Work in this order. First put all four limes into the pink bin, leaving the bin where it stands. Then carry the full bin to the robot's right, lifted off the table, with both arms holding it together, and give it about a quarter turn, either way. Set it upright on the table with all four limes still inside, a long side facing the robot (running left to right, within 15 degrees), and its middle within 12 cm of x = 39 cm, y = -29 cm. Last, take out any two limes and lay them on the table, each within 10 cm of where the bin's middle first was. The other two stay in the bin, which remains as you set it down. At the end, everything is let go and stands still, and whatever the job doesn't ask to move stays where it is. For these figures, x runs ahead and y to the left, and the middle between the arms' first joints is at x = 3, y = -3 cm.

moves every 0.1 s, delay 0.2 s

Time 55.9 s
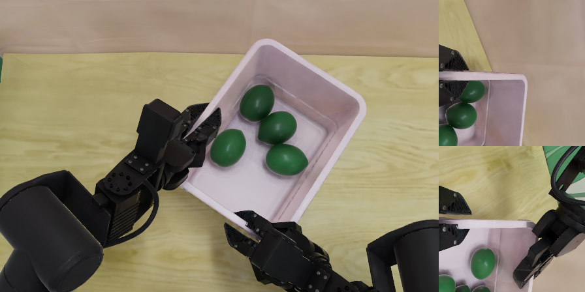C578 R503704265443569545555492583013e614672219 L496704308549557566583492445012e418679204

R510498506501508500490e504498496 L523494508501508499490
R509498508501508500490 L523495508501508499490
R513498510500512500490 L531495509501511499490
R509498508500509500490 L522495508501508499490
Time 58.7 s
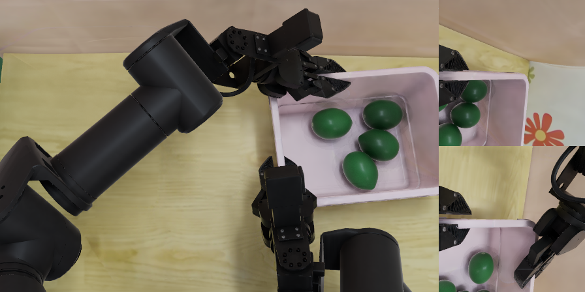C578 R522711290498568573599492510013e585686198 L550711323583556504510492401012e442662257

R501504503 L505504498e503494505
R500502501 L503503497e500495504
Re496500496 L502502497
Re496500496 L502501497
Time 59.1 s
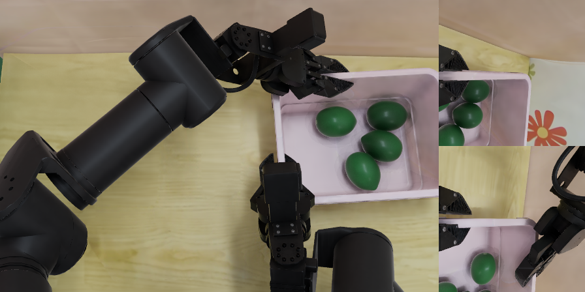C578 R523713291501568573599492506013e584687198 L552712323583556501506492401012e444661259

L502501497
L502501497
L502501497
L502501497
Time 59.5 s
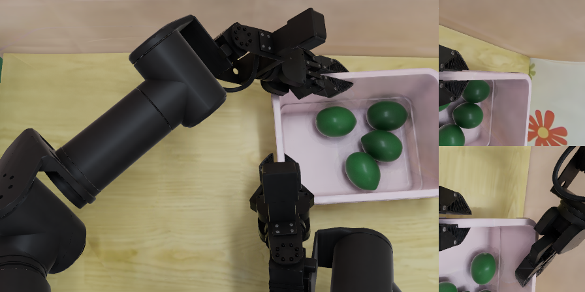C578 R522714291502568573599491506013e583687197 L552713323583556501506492400012e444661259

L502501497
R500500500500499500540 L502501497499500500540
R500500500500499500540 L502501497499500500540
R504492502501500500536 L502492497497498497537
R505486503502500501518 L501483497494495495519
R509477505503500502507 L499471496491491493508
R513473505503499503500 L497463494489488492500
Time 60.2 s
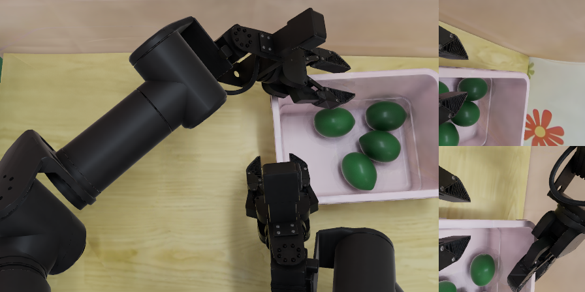C578 R522712291499568573599493507050e583687197 L552711322584554501508488401050e443661258

R520471506503500504500 L494460490489486494500
R525473506503500503500 L493460488489485496500
R531476506502501503500 L492459486490485498500e489508489
R535478506501501503500e511496497 L489461485491485500500e496509489
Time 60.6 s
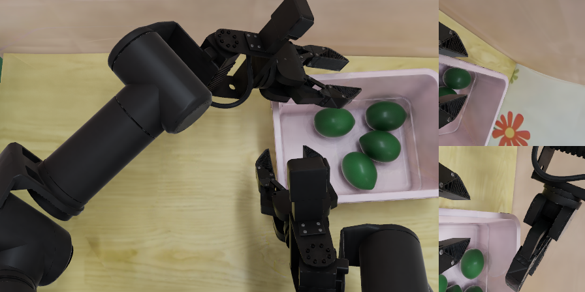C578 R526701292493566575600499509054e586686197 L551698319587548509526471408054e438664254

R539481507500502503500e515495497 L487467486492486503500
R540484507500503503500 L489470485493486504500
R528491506 L495480492496492502500
R528494504500502500500 L496486493496493504500e508499503
